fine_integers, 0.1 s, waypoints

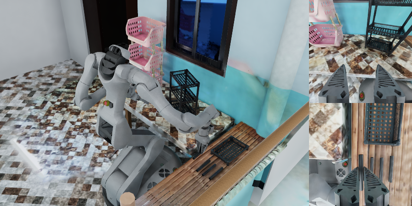R 204 -410 83, 2 2 -100, -2 -100 -2, 16. L 256 251 189, 71 0 -70, 0 -100 0, 119. Base. Camera -1032 -1166 1469, 59 58 -56, 70 -71 0
20353,-41012,8265,-31233,364,-380,1585,25595,25118,18903,28980,-25,12109,11857,0,0,0

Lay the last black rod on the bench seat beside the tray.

19433,-42624,4635,-31233,364,-380,0,25525,25142,18802,29026,-32,12085,11855,-11,-10,5
